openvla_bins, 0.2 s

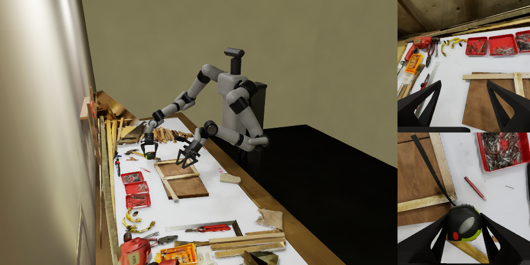R -295 138 1812, 6 100 -5, -99 5 -10, 58. L -86 155 1446, -61 77 -18, -38 -8 92, 89. Base. Camera 821, 0 -94 -34

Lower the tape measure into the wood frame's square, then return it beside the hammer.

118 130 133 127 128 129 126 128 128 128 128 128 128 253 128 128 128
